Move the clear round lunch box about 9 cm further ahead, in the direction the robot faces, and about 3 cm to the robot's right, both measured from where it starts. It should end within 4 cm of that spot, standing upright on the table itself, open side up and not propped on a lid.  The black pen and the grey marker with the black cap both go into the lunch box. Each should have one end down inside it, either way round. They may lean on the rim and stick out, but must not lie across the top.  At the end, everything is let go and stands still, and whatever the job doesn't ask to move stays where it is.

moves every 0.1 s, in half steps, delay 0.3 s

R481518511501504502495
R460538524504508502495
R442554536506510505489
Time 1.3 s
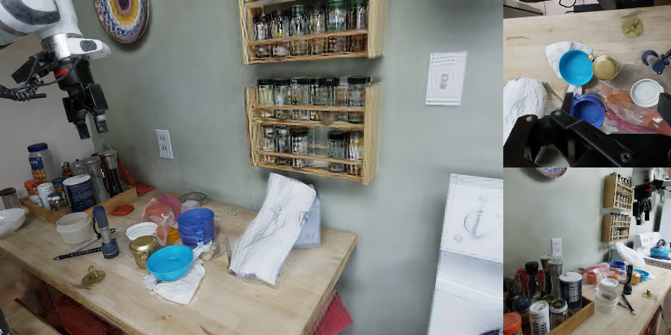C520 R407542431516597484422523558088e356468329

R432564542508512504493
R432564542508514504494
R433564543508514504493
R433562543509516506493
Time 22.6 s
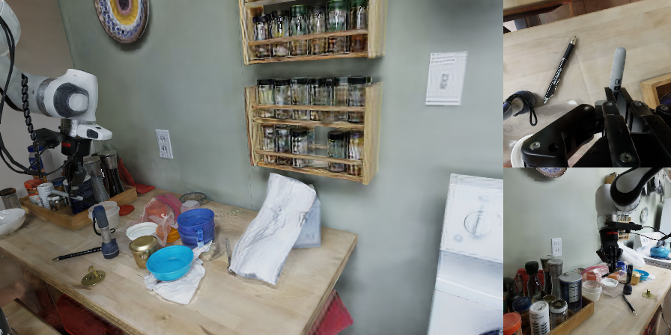C520 R361590469470593480434495575011e380468376

R499484543474508519490
R500484534476508515490e548546559
R498486528478510514490e541542550
R498486521478508511490
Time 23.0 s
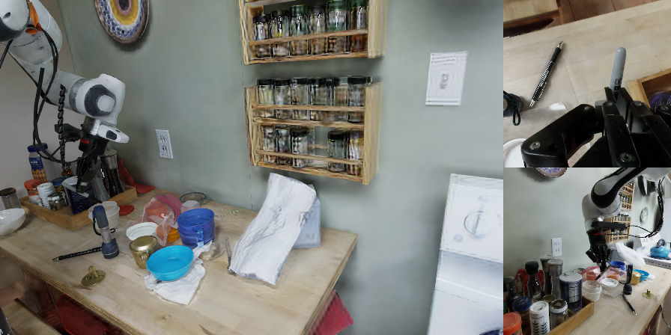C520 R362590476458586472436495577011e388475389

R498486518481508508490
R494484516481506508490
R495484514481506508490
R495484514481506508490
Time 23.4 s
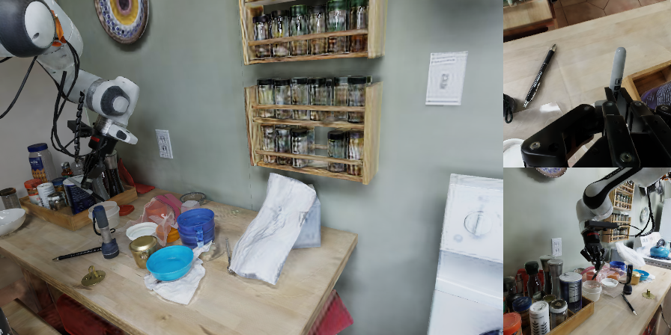C520 R363589481452582468439495579011e392480395

R495486511484506504490
R495488504485506503490
R493488497488504501490
R494488492488504501490
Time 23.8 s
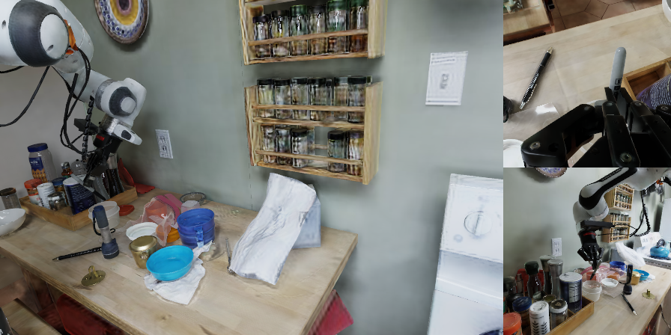C520 R363589484449579465440496580011e395483399

R494486492490504500490
R493486490490504500490
R495488494492504499490
R496494495494502499490
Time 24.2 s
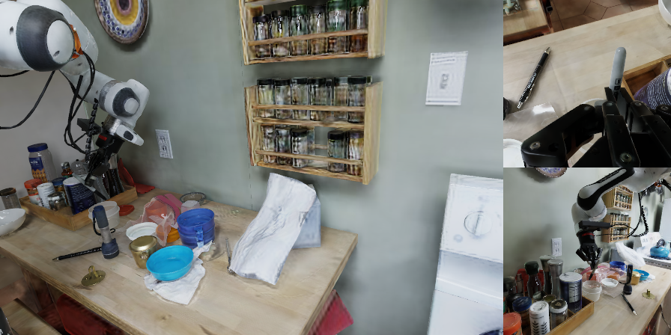C520 R363589484448578465440497580011e395485400

hold
hold
hold
hold
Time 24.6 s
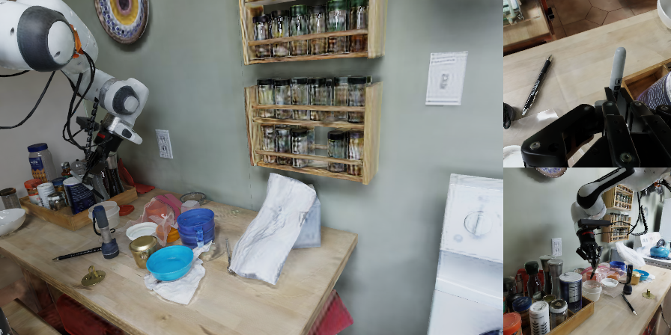C520 R362587483448577463442500581011e396485400

hold
hold
hold
R507524503
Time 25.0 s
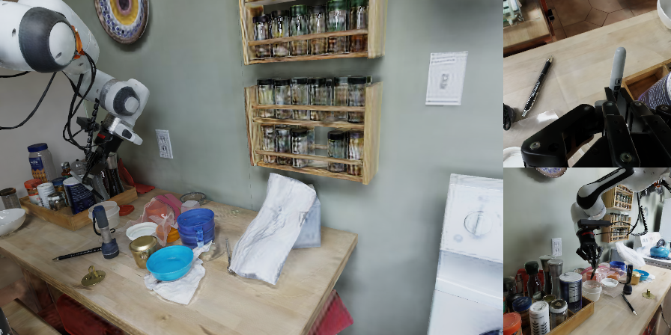C520 R362587483447576463442500581011e396486401

R512548506
R516570508
R516582516
R516580518
R516570518
R513550518
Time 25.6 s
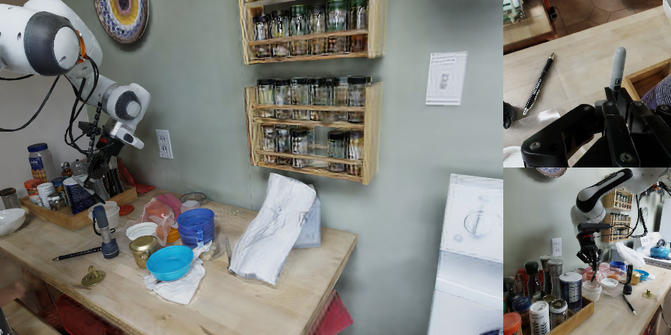C520 R363593483448576461442502581011e397488403

R512540516507498500490
R511534515507498500490
R511532515508498497490
R509532513508496497490
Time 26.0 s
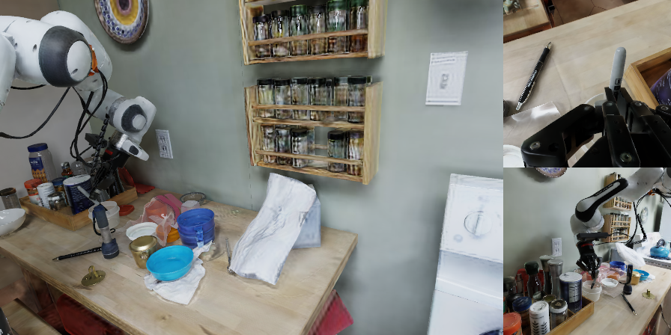C520 R364601484447575461443502582011e400492406

R509532513508496497490
R509532513506496498490
R509534513507496500490
R508528511509496499490
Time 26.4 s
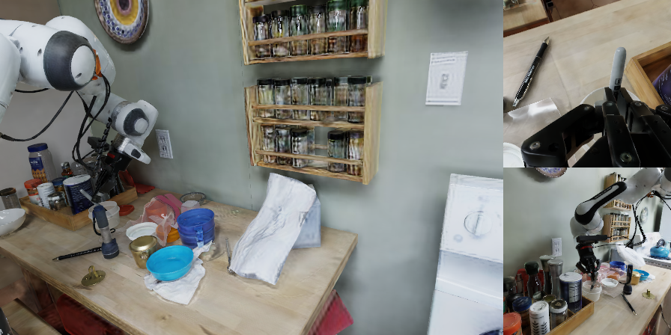C520 R365604484447575461443502582011e400494407

R505524511508496497490
R505518511508498497490
R504514509508498497490
R504512509508498497490
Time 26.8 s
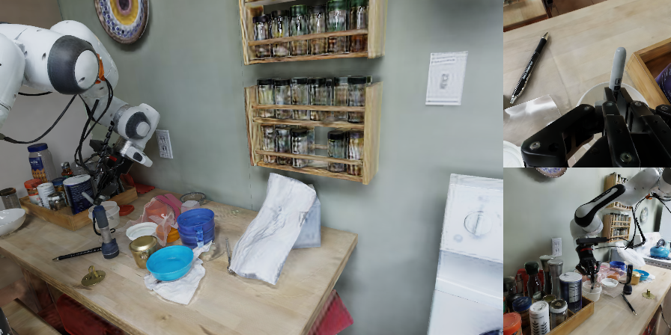C520 R365607485446575461443502582011e401495408

R504512509508496497490
R504510505506496498490
R501508502
hold
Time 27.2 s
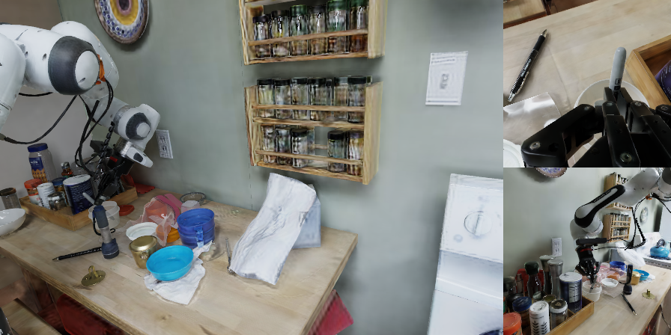C520 R366607486447576462442501582011e401495408

hold
hold
R500498497
R500498497
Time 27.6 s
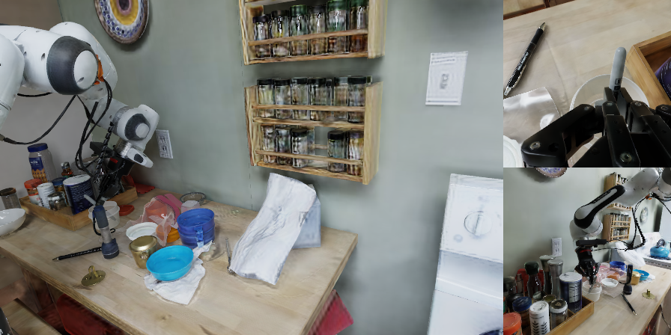C520 R366609486448577462441500581011e400496409

R500496497
R500496497
R500496497
R500496497
R500496497
R500496497500502500522
R500498497500502500522
R499498496500502500521
R498498497498502501512
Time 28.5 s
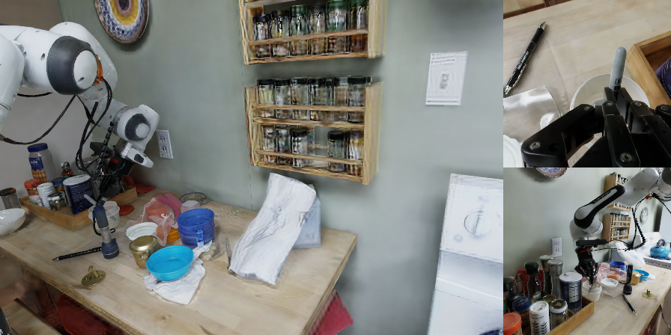C520 R366609486448577462441500581011e400495409

hold
hold
hold
hold
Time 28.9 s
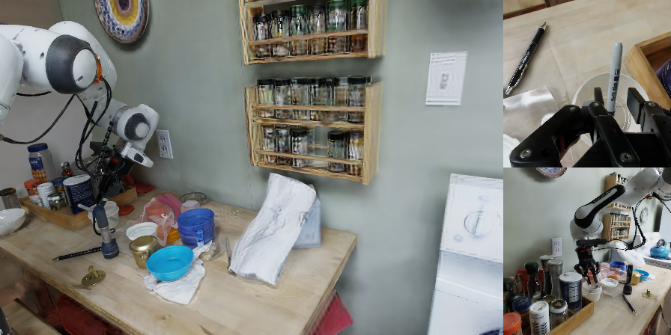C520 R366608486448577462441500581032e400495408

hold
hold
hold
hold
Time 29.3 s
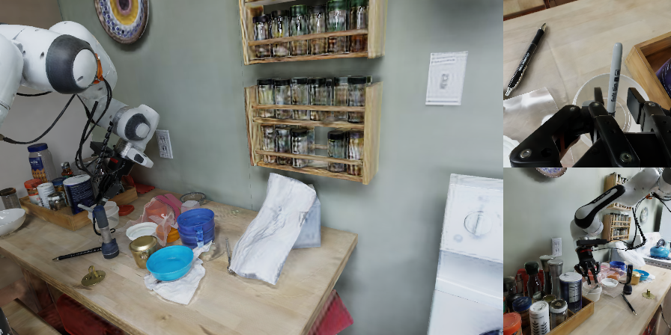C520 R366608486448576462442500581032e400494408

R500474500503502493500
R500448500505502489500
R500422500510508476500
R498404497516512464500
R492418476520514456500
R489440454523514449500
R485478424521512448500
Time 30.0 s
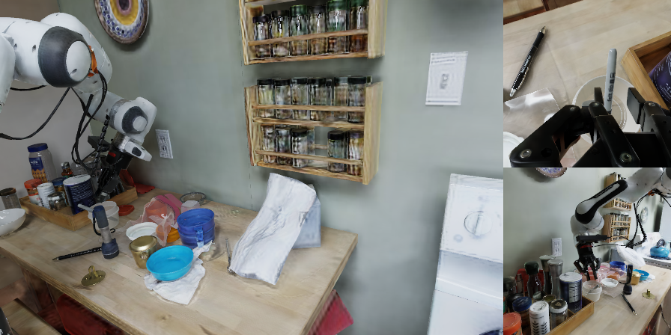C520 R367600487451581467445501583032e396489403

R484506406521512448500
R490516418515508459500
R492520417516508461500
R492520417518510460500
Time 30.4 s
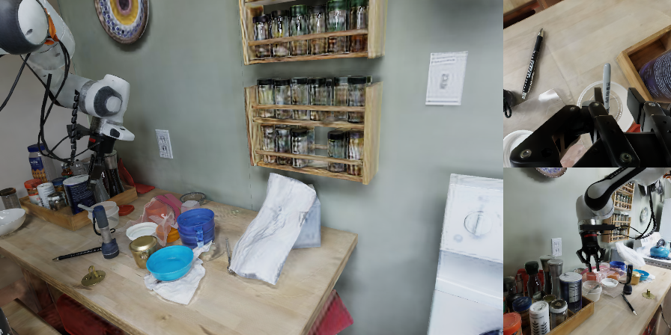C520 R363593482468593479452503588032e387476390

R494516437515508467500
R487514431518508463500
R483512426520510459500
R487508441517506466500
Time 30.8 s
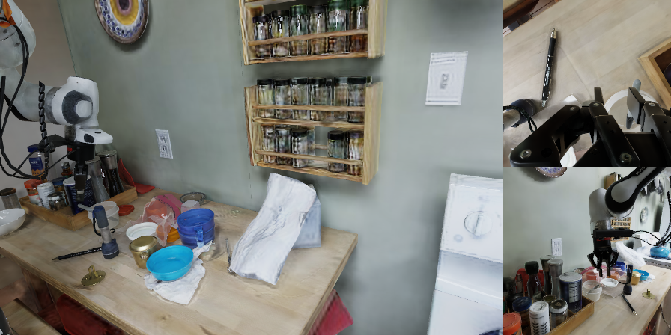C520 R361597470484598487457505590032e379469378

R482514437519508464500
R483518436521508460500
R487532441523510456500
R486540446524510458500
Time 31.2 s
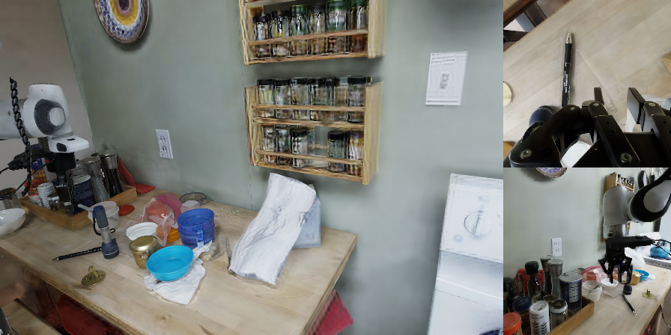C520 R358600460500600494463505593032e373466369

R486534463521506468500
R489532481515504477500
R493528497511502485500
R493526507509500489500
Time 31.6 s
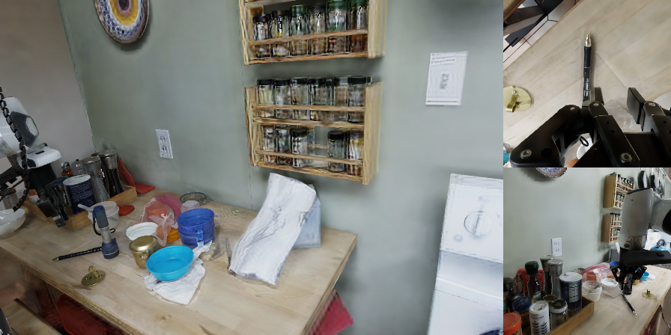C520 R358606450521598503470504595032e369465364

R488528511507500493500
R487528512505500496500
R485528513506498498500
R483526514504498499500
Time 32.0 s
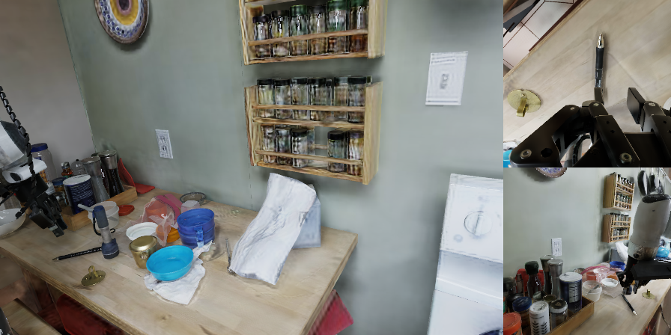C520 R359610447530595506473502596032e369465364

R483526514503498498500
R483524514
R482518516
R481512518
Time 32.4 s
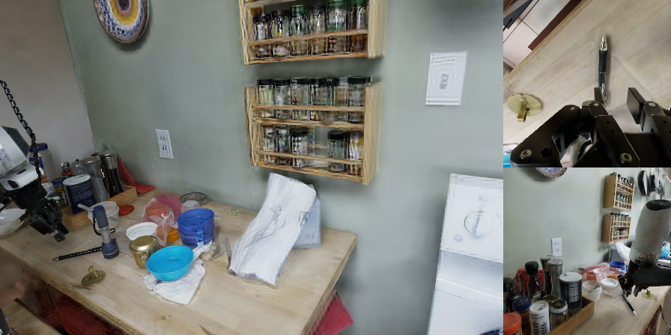C520 R359613446533594507474501597032e370466368

R481506521
R482502523503496500500
R483502524503494500500
R482502523503494500500
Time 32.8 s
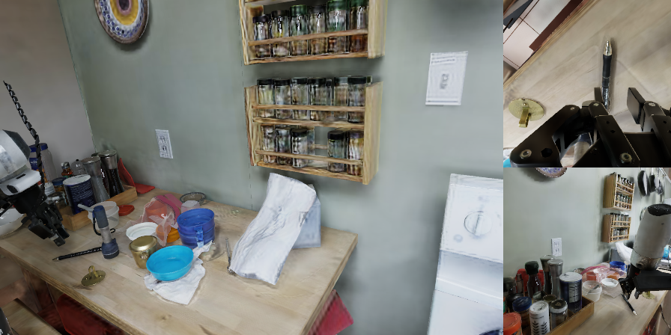C520 R359615445534594507475502597032e371466370

R485502521
R489504515
R494502509
R498502504
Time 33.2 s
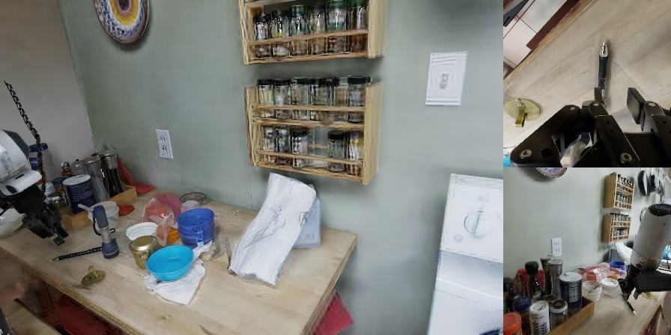C520 R358615447534594509473500596032e371466371

hold
hold
R503498498
R503498498
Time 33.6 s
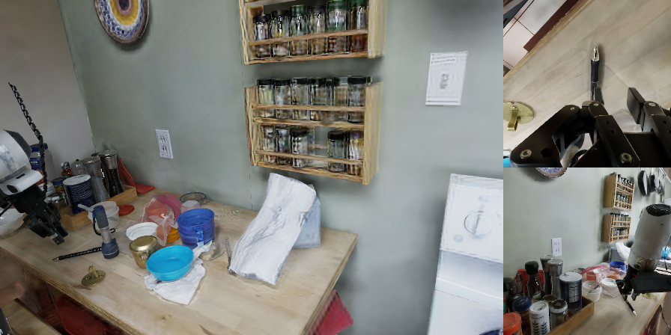C520 R357615448533594509473500596032e371467373

R503498498
R503498498
R503498498
R503498498
R503498498
R504514492
R506528488
R505530486
R504538485
R503538488
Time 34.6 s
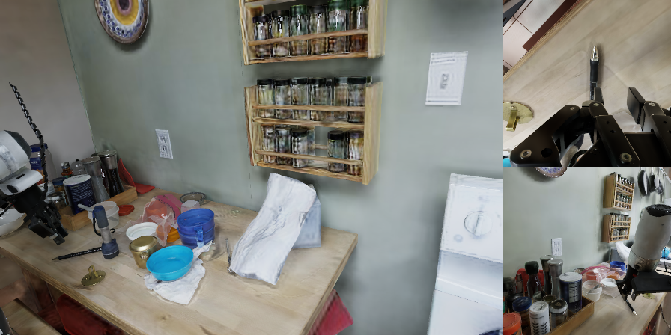C520 R357616448534594510472500596032e372467374

R502538489
R500536490
R497532492
R495530494
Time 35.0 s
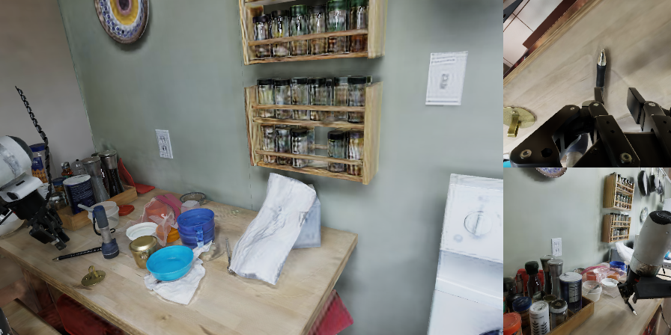C520 R358620446535593510472500596032e373468377

R494528495499500506500
R492528496500500507500
R490526497500500507500
R489520498500500507500
